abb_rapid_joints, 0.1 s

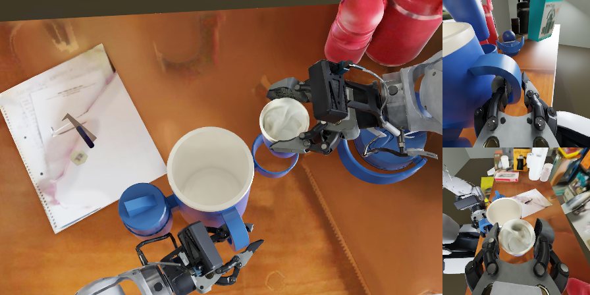R joints 41 -70 -82 -81 -13 -43 -60, 472 -83 266, 3 94 -33, 100 -3 0, 70. L joints 90 -72 -61 -102 87 -33 5, 338 -49 121, 43 -90 -8, -90 -43 -5, 15. Camera 203 9 977, 32 -2 -95, -7 -100 0
T_ROB_R: MoveAbsJ [40.7,-70.5,-81.5,-81.4,-13.1,-42.8,-59.6], vmax, fine, tool0;
T_ROB_R: g_MoveTo 70.3;
T_ROB_L: MoveAbsJ [90.5,-72.1,-60.6,-102.3,86.6,-32.7,5.1], vmax, fine, tool0;
T_ROB_L: g_MoveTo 15.0;

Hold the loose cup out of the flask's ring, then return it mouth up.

T_ROB_R: MoveAbsJ [40.8,-70.8,-81.6,-82.8,-12.5,-41.5,-58.7], vmax, fine, tool0;
T_ROB_R: g_MoveTo 30.0;
T_ROB_L: g_MoveTo 0.0;
